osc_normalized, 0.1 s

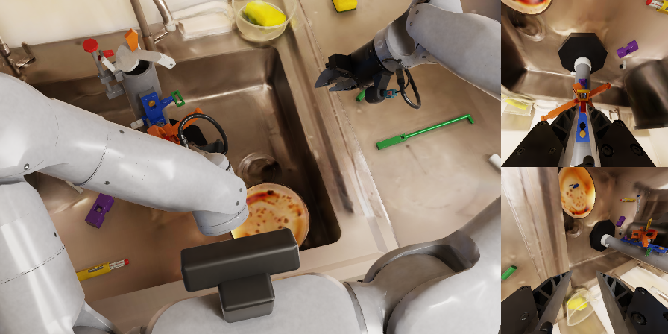R 459 -240 291, 23 56 -79, -4 82 57, 37. L 395 65 277, 70 19 -69, -28 96 -1, 11. Camera -71 19 1115, 43 -9 -90, -21 -98 0

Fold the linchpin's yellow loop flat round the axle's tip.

[0.000, 0.000, 0.000, 0.000, 0.000, 0.000, 0.13, 0.005, 0.000, -0.029, -0.001, 0.006, 0.005, 0.74]
